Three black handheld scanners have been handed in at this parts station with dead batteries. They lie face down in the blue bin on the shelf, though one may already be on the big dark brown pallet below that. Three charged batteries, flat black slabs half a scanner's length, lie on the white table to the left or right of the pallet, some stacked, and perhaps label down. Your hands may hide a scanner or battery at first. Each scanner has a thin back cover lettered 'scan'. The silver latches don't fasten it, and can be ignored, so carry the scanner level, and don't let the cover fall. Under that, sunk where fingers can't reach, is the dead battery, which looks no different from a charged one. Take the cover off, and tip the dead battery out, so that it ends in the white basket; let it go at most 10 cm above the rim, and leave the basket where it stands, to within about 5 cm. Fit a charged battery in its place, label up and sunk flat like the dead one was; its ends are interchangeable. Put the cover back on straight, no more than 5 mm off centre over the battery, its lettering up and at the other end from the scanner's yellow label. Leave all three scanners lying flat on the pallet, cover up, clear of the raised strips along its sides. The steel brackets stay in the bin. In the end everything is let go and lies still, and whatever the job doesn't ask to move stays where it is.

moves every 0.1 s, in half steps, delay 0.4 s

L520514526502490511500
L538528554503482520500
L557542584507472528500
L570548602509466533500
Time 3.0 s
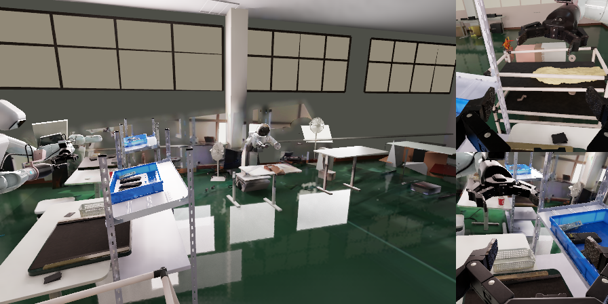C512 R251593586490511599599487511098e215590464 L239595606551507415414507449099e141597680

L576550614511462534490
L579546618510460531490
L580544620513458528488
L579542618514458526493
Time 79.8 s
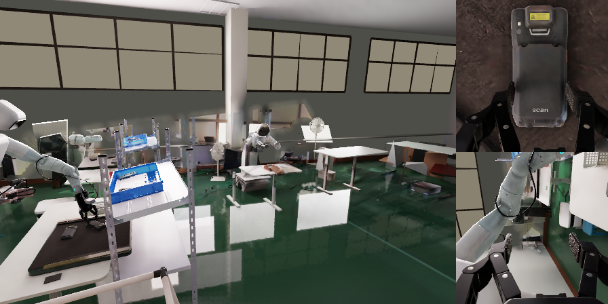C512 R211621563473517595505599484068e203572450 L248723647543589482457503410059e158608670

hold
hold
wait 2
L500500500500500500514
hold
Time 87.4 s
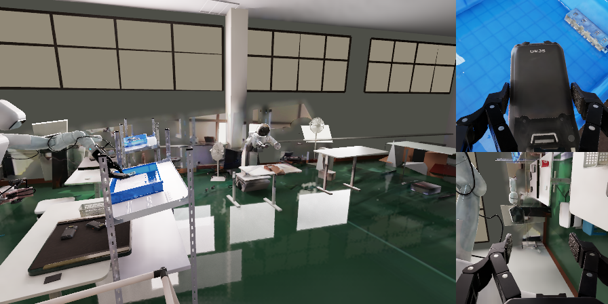C512 R211621563473517595505599484068e203572450 L304630644572564474463503407070e180575674

R551544571497472431500 L406538472502530501490
R560544581495466426507 L418564473501526503490
R560544581490460426507 L432582476501520504490
R562540582487456425500 L444596473500516506490
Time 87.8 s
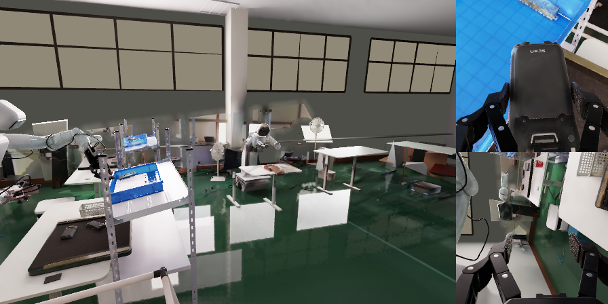C512 R215625568471523593525595484068e207574453 L283631638562566458441504419070e171575680

R561538579482452426500 L451600470500516506490
R558536576481448429500 L450586455501518504490
R555534573480444431500 L446570438499520504490
R549536564478444437500 L440536425495522502490
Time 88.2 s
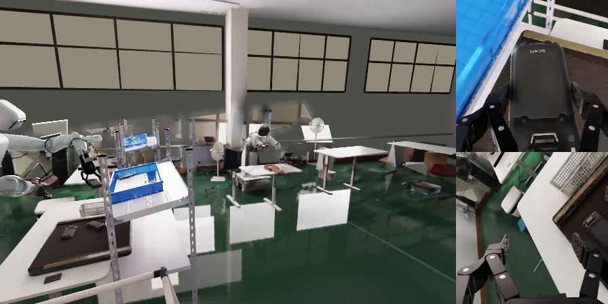C512 R225633582466541584567573491073e221578465 L269642633554567449428505431070e165580681

R547536559478444443500 L435510421493524502490
R537536545478452454500 L442490430496522501490
R530534536481460463500 L454484445496516499490
R515520518490478481500 L477486468497508497490
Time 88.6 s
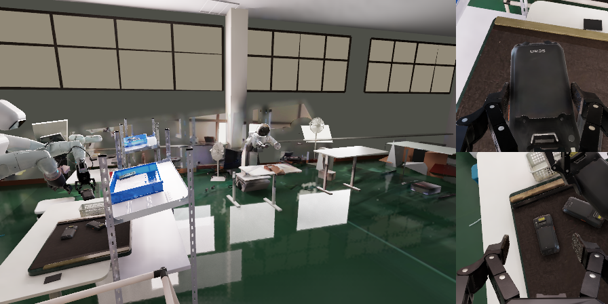C512 R239642599469572562595525519074e240569494 L256660623543570443418503442070e163588679

R502506505498496495500e500484517 L493496491
Re501488498 L504498501
L506494500
L506494500
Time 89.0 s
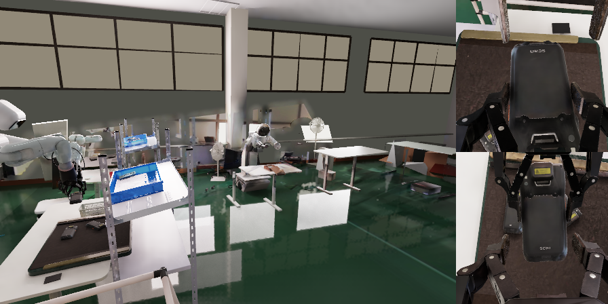C512 R246648607476587543589501546074e245560519 L246660611535568436411502454070e161590679

L504496499
L504496499
hold
hold
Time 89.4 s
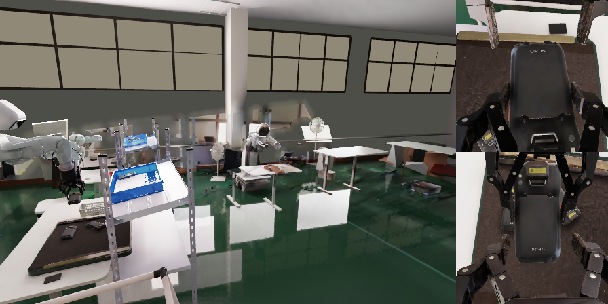C512 R247649608477588542588500548074e245558521 L245660610534568435411501455070e160590679

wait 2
R501516504501500503500
R501532504502500505500
R496540505502500507500
R496536505
R495522507
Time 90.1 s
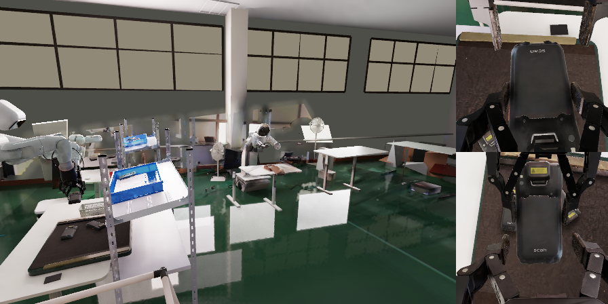C512 R247649608478588542588500548074e245558521 L245659610535567435411502454070e160590679

R497514503
R499508502500500500495
R498506499500500500495
R500502500500500500476e501490498
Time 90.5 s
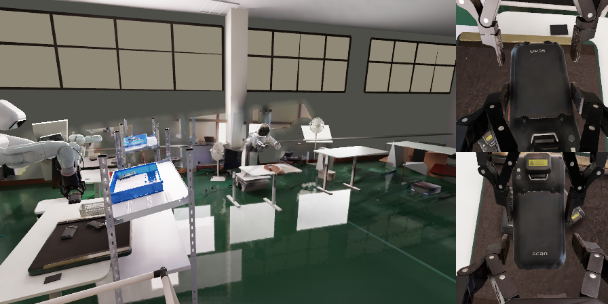C512 R247656608475587543588502548074e245563522 L245659610535567435411502454070e160590679

R501502498500500500479e501488498
R502498501500500500486
R500500500500500500491
R500502500500500500491
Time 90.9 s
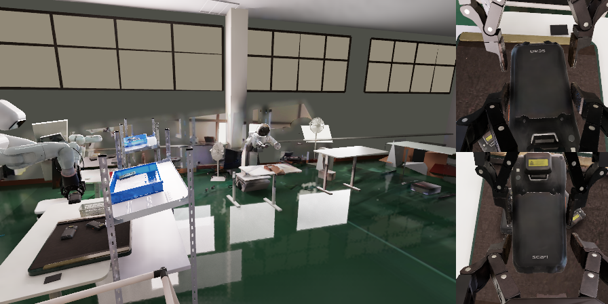C512 R246657609475587543588502548067e244564523 L245659610535567435411502454070e160590679

R498502499500500500491
hold
hold
hold
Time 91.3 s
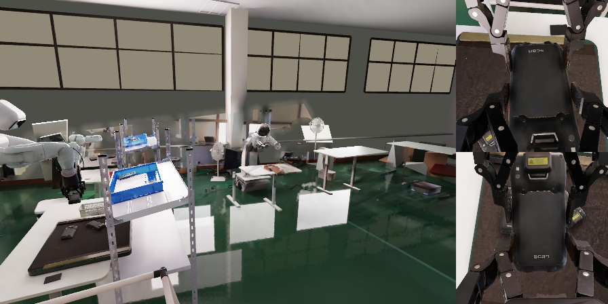C512 R247657609475587543588502548059e245563522 L245659610535567435411502454070e160590679

R503490499
R503478497
R508456490500506500490
R511442483500510500490
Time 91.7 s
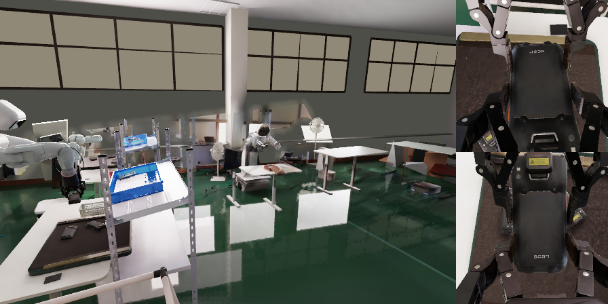C512 R247657609475587543588502548059e245563522 L245659610535567435411502454070e160590679

R524440462504514499490
R536444443506520500490
R556478414506528502490 L497514531494480511490
R567504403508532501490 L497526561489458519490
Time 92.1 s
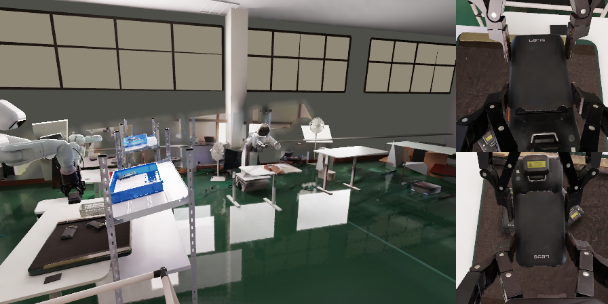C512 R248652607476587543589502545059e245560519 L245659610535567435411502454070e160590679

R566548398506532502490 L491542595484438528490
R562572410503530503490 L486548610478428532490
R550602444499530504490 L482556625473422533490
R542620471495528502490 L479558630473418535490
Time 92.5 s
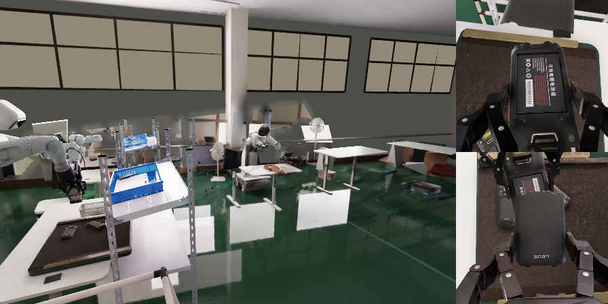C512 R256644594483585550595501531059e243557503 L246659613538567436416496446070e157591680

R529632498496524501490 L476560632470416536490
R526636511494526500490 L479556629470418532490
R519636524494524500490 L477554628466418528490
R517634530496524499490 L476554625465416526490
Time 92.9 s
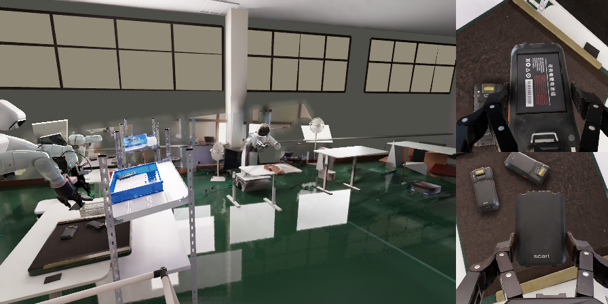C512 R268657579492584554599502511059e239565488 L247666632553566446451472417070e143591683

R515634529496526499490 L474556627464414523490
R511632527494524498490 L472554624464416517490
R509618527495522496490 L469550621461418509490
R508608524497520497490 L467550620459418502490
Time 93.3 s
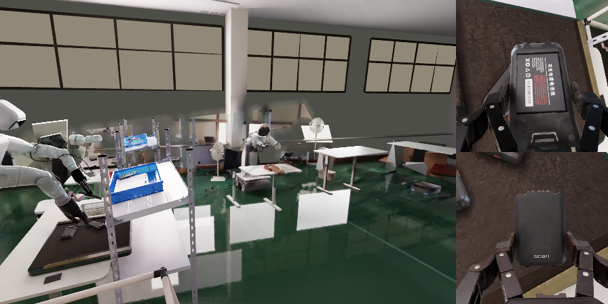C512 R274689580503586550599503489059e238580493 L245676661566569469523443421070e129588684

R503584516499510497490 L462554622457418495490
R498564510 L459556615458420487490
R501538509 L458560581449426482490
R497522509 L457564544442434479490
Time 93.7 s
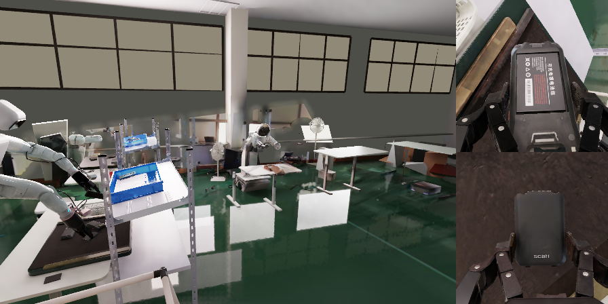C512 R277712584512588546596501472059e236592502 L243683683572569489561430463070e123587684

R495508509 L470556506430440475490
R496502505 L483546483423446472490
R499500504500502500517 L490530480422452470490
R496500505500502500517 L490518486422456468490
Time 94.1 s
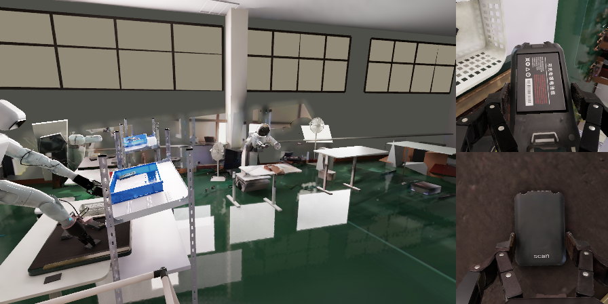C512 R278727585515588544595499469059e231602510 L239689711580559514553421531070e116599676

R499498504500498500512 L488514493424460468490
R504496501 L492512499428462470490
L497506501439470474490e540522489
R496500505 L502502501451476478490e545518493
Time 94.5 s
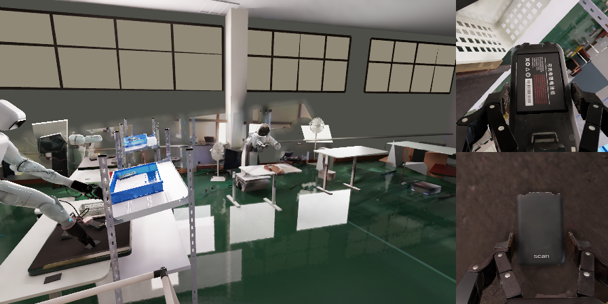C512 R277728586515588544594500467066e231603511 L235695712585549517515446583070e115613666

L504500499474488489490
L506496496493498495490
L505496493
L502500494
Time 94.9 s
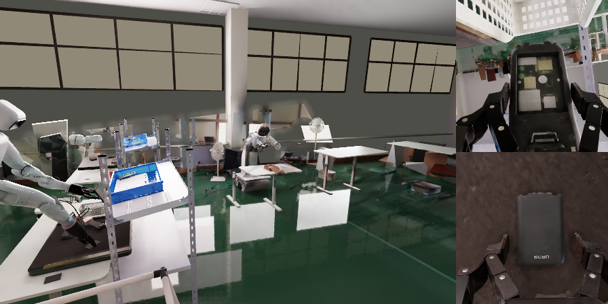C512 R278727586515588544595500467074e231603511 L233698712590540518484493598070e121618662

L502500494
L503500492
L502500494
hold
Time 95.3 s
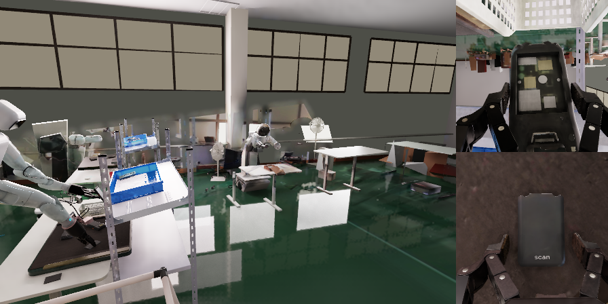C512 R278727586515588544595500468074e231603511 L233697713591538518480500598070e124620661

hold
hold
hold
hold
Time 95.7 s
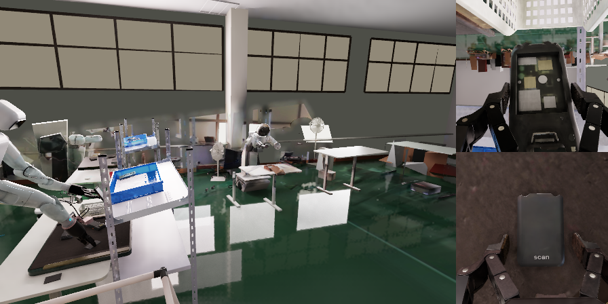C512 R278727586515588544595500468074e231603511 L233697713591538518480500598070e124620661

R495480490499504504500 L501490468516516502490
R492462480498508506500 L503480437531534503490
R491460437490518511500 L503480408545548504490
R482470398484530520500 L505484398556556505490
R472482366481536523492 L506494383563562503490
R464492351479540522492 L505500379568566501490
R461500343476542519495 L507506379567566497490
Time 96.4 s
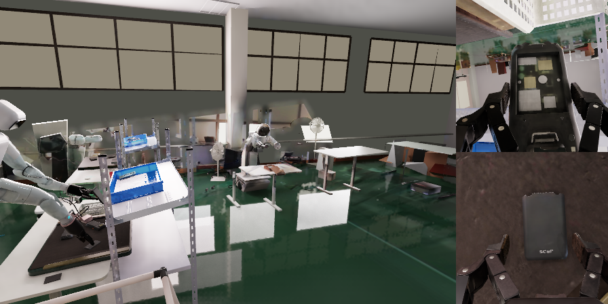C512 R275723584513589543592505461074e233598507 L234695702592537508498484599070e123619662

R460502345475542516500 L511504381567566492490
R461510354474538512500 L512508383566566488490
R462516359475536510500 L513508381566568483490
R467520384476528506500 L514510384565568479490
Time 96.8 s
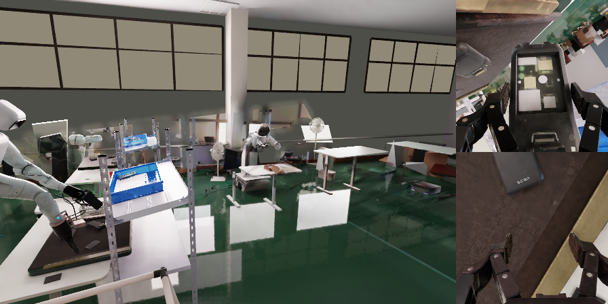C512 R268720558508596527575512435067e236587496 L235696677589542484540442571070e122616664

R474524401480524503500 L517508381564568476490
R486514450489512500500e491512490 L516508380561568471490
R492506480e493510491 L516506378559570466490
L516510378555570465490
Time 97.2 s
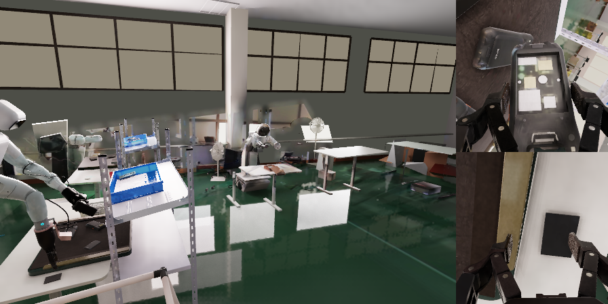C512 R260722529504600508552505415067e236583489 L235700651579548463554416508070e125616666

L519506377555572460490
L521506376552572457490
L521506376548572456490
L519510375544574454490
